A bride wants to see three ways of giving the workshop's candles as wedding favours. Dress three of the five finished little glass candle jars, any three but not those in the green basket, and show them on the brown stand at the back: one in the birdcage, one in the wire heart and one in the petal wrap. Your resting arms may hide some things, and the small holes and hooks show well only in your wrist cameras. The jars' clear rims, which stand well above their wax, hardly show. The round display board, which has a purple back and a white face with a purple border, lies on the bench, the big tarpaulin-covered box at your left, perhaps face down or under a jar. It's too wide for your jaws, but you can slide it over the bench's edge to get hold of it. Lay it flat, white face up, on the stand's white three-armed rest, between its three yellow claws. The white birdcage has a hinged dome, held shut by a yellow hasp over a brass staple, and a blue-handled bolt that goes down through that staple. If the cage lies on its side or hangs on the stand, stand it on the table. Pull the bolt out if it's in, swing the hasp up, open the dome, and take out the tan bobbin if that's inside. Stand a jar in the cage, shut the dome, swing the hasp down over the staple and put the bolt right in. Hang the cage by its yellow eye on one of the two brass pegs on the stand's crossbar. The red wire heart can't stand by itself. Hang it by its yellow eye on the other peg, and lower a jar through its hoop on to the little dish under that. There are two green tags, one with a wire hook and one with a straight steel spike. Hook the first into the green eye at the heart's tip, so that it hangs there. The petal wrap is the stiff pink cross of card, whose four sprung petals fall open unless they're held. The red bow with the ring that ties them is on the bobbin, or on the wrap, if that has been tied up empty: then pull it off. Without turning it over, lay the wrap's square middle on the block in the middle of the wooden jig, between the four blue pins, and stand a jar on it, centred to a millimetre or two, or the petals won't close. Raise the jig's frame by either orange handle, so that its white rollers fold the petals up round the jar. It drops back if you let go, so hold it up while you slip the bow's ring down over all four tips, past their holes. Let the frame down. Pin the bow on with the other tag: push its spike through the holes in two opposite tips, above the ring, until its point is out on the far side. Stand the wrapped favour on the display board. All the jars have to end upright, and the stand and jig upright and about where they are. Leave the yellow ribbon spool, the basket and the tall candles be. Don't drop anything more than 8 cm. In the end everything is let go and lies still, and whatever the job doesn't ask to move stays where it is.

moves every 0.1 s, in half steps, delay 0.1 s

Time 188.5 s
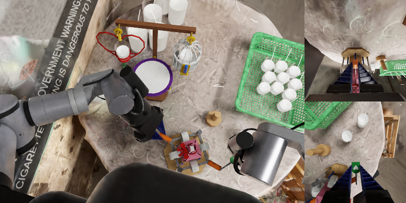C572 R570702270518598509551499414025e607601232 L510708288543587475550500587016e419635281

R466456544502524500490 L500496500
R470460543504520499490
R473464537502516500490
R477468532502518500490
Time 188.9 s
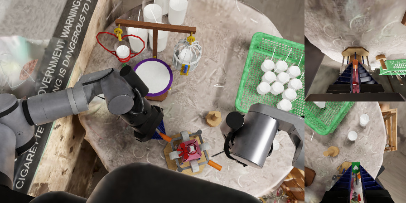C572 R564695277519598507537499407025e603601239 L510707288543587475550500587016e419635281

R477468534502516500490
R484474525500512500490
R487482520502508500490
R487492508
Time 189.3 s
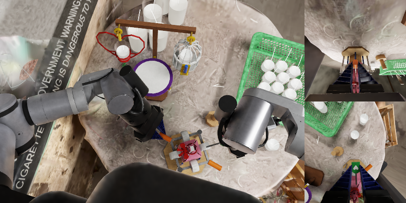C572 R560690282520598505527499404025e600600244 L510707288543587475550500587016e418635281

R484496501
R482498499
R484498499
R486498498
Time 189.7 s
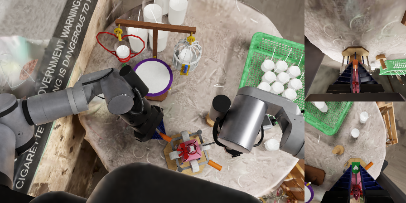C572 R557689282520598505526499403025e598601246 L510707288543587475550500587016e418635281

R488498498
R486498498
R492498499
R496498501
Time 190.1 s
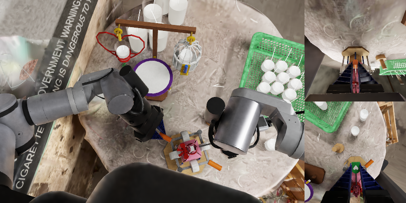C572 R555689281520598505526499403025e597601247 L510707288543587475550500587016e418635281

hold
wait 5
R498500498500502500490
R497500494500506500490
R491500493
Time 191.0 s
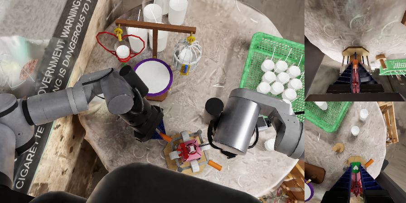C572 R554689281520598505525500403025e597602247 L510707288543587475550500587016e418635281

R485500494
R483500495
R483500497
R483500497
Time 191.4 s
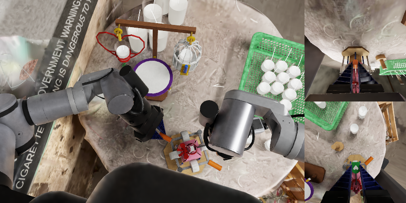C572 R551689280520598505524500403025e596602248 L510707288543587475550500587016e418635281

R483500497
R485500496
R485500494
R485500496
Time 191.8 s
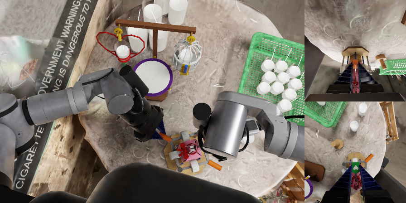C572 R548689279520598505524500403025e594603250 L510707288543587475550500587016e418635281

R485500496
R487500496
R487500496
R488500498
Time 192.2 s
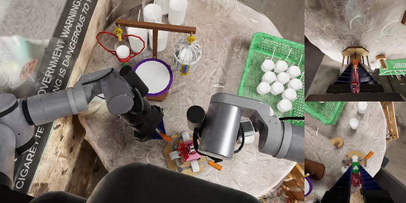C572 R545689278520598505524500403025e592604251 L510707288543587475550500587016e418635281

R488500498
R494500499
hold
hold
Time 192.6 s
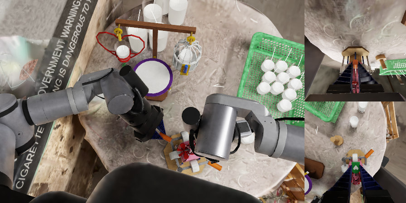C572 R543689278520598505524500403025e591604252 L510707288543587475550500587016e419635281

hold
R500500500500500500520 L500518500
R500500500500500500520 L500534500
R500500500500500500514 L500544498
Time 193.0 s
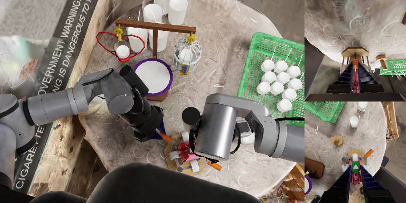C572 R543689278520598505524500403035e591604252 L510709288543587475550500587016e419635281

L500546498
R498470498 L500542500
R494440499 L500538500
R490434504 L500530498
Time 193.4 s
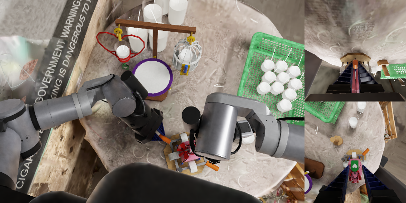C572 R543685277521598504524499403042e590603253 L510717288543587475550500587016e421638279

R478480499504498489500e467474532 L500522498
R467518493507498479500e429494554 L500518498
R462534488506496473539 L500512498500500500521
R464534491507498470539 L500506498500500500521
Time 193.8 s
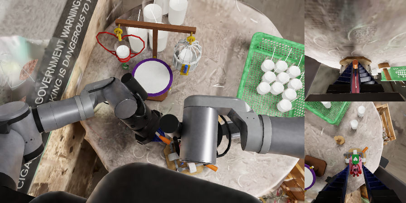C572 R539682277528596507524500403042e584599259 L510721288543587475550500587016e422640278

R460534490506498473526 L498504498500500500516
R462534490506500473507e382500537 L498504498
R479520497503500483500e423476526 L485478506
R499506504503498493500 L472452515
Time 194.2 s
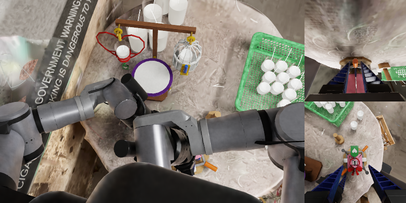C572 R530689274547588511524500403080e562602268 L510721288543587475550500587036e422639278

R505500503 L465438524
Re489470506 L454464519
Re485462506 L438490518e459492484
L425504514e456496477
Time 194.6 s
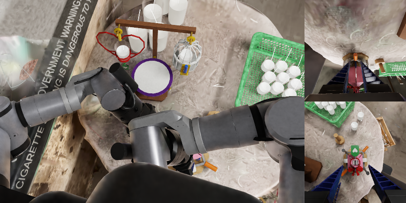C572 R530689274548587512525500403080e558598269 L502712292544587475550499586036e414635279

L428500515
L443500513
Re488472504 L447502512
Re486472504 L447502510
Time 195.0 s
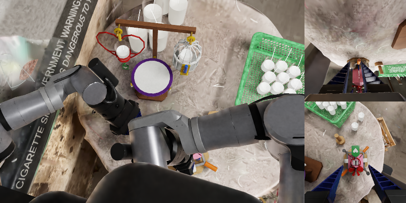C572 R530690274548587512525500403080e557597270 L489712294544587475550499586036e406633275

L447504512
L463502508
L469502507
L473502506
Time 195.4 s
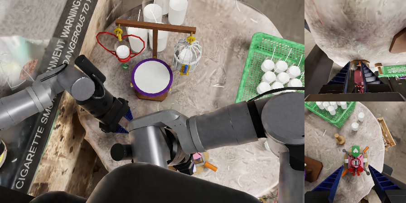C572 R530689275548587513525500403080e556594270 L481712296544587475550499586036e402631274

L475502506
L479500505
L481502505
L482502503
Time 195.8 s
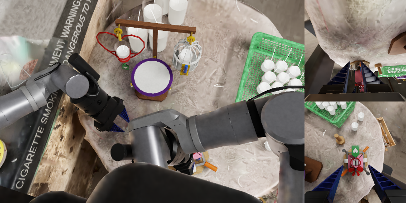C572 R530689275548587513525500403080e556594270 L477712297544587475550499587036e400629273

L482502503
L480502503
L486502502
L492502501
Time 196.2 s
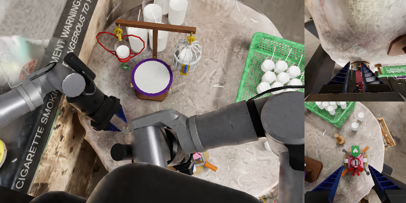C572 R530689275548587513525500403080e556594270 L474712297544587475550499587036e399629273

L496500501
L496500501
L496500501
L496502501
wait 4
R504522501
R509538503
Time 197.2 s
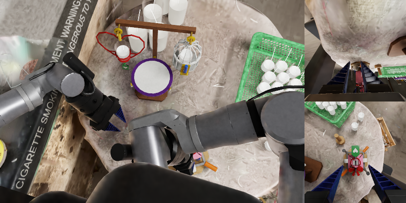C572 R530690275548587513525500403080e556594270 L474712298543587475550500587036e399629272

R510542500
R506524501
R506518501
R505520503e511528494
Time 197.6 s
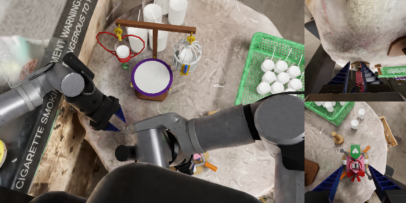C572 R532696275548587513525500403080e556598270 L474712298543587475550500587036e399629272

R506522501e511532494
R504518497
R504514501500498500500
R504514501
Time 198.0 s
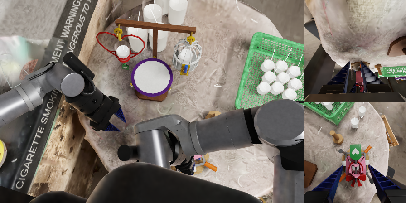C572 R533700275548587513525500403080e557602269 L474712298543587475550500587036e399629272

R504516501
R502516502e509524494
R502510500498500500467e509520494
R500504498498502500467
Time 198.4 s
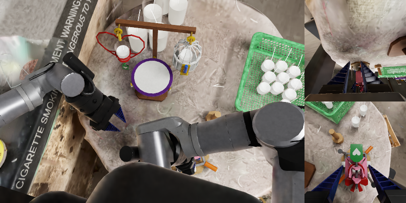C572 R533703275548587513526500404075e557604268 L474712298543587475550500587036e399629272

R502500502500502500479
R500500500500500500490
R500500500500500500490
R500500500500500500490
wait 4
R500484500
R500470500
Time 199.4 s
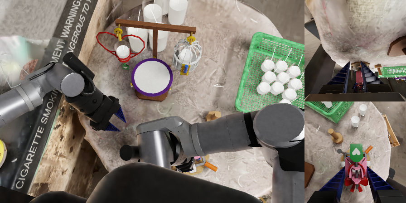C572 R533702275548587513526500403058e558605268 L474712298543587475550500587036e399629272

R500462502
R500462502
R488458526502484500490
R474456551502468500490
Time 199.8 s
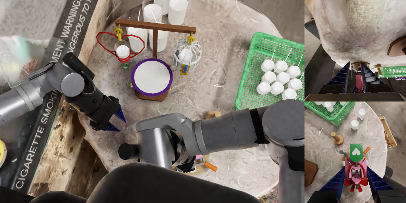C572 R533695276548587513528499404058e559601269 L474712298543587475550500587036e399629272

R467456558502462500490
R468458556502464502490
R469464558502464502490
R469468560502464500490e488464504
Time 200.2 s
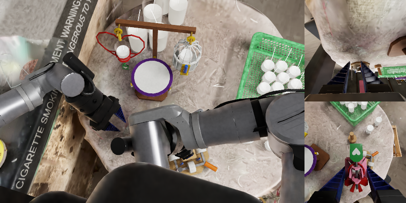C572 R527687286542587526552499415058e557594270 L474712298543587475550500587036e399629272

R467476562502464500490e486472502
R466480564502464500490
R480488540500478500490
R485492531502486500490
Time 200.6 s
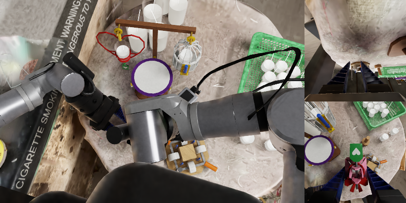C572 R521683298535587536572499431058e555589270 L474712298543587475550500587036e399629272

R483494533500482500490
R480494540502478500490
R480494540502480500490
R480496540502480500490
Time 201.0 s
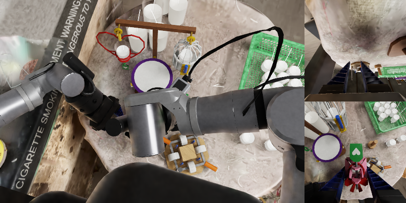C572 R517682304529587540581500442058e554588270 L474712298543587475550500587036e399629272

R480496540502480500490
R482498539500480500490
R482498537500480500490e500510500
R480498542502480500490e500512500
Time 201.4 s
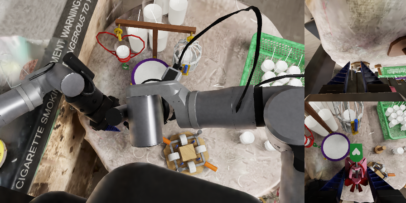C572 R513682312523587544589499455058e553588270 L474712298543587475550500587036e399629272

R476500540500478500490
R476498542500478500490
R476498542500478502490
R475498544502476502490
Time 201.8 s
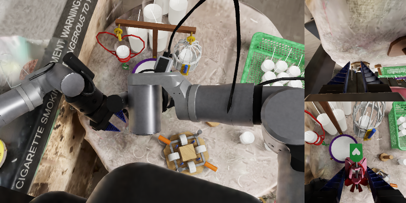C572 R508682320515587547596499471058e553590271 L474712298543587475550500587036e399629272

R475500544502476500490
R475500546500476500490
R475500546500476500490
R478498542500480500490
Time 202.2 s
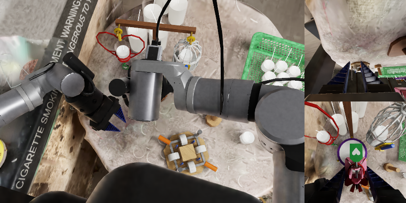C572 R502682329506587549599499490058e551591271 L474712298543587475550500587036e399629272

R481500533500482502490e494518499
R494510541502492502490e492528499
R503524546
R503522530
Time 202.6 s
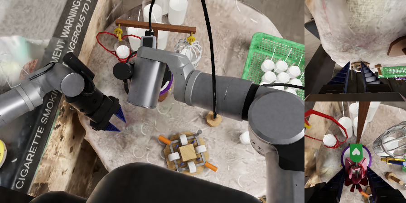C572 R500683337500587550600499501058e549594271 L474712298543587475550500587036e399629272

R502516512
R500514502
R500516500
R502510502500500500529
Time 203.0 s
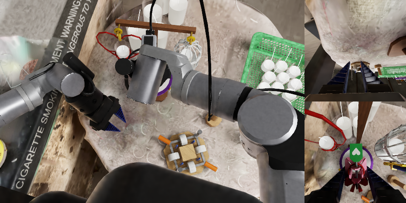C572 R500687339500586550600500500058e547598270 L474712298543587475550500587036e399629272

R502502502500500500529
R500500502500500500520
hold
hold
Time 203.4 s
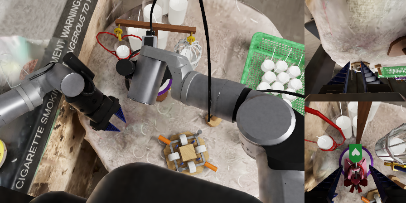C572 R500688340500586550600500500084e547598270 L474712298543587475550500587036e399629272

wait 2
R499460478
R499422458
R494400448
R493402442
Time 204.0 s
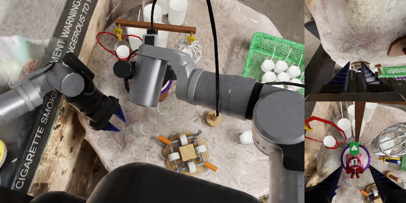C572 R501678334501587550600500499084e551592271 L474712298543587475550500587036e399629272

R495440466e524476496
R496480490e510504498
R499502496
hold
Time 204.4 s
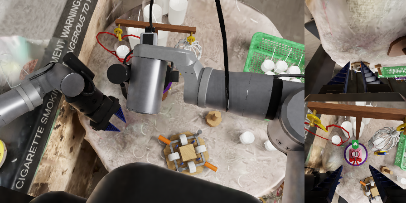C572 R500668329500587550600500500084e555586270 L474712298543587475550500587036e399629272

hold
hold
hold
hold
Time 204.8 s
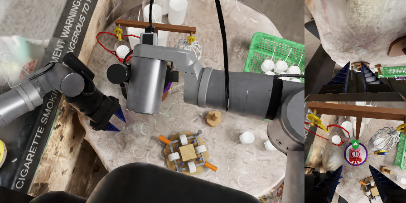C572 R500668329500587550600500500084e556586270 L474712298543587475550500587036e399629272

hold
hold
hold
hold
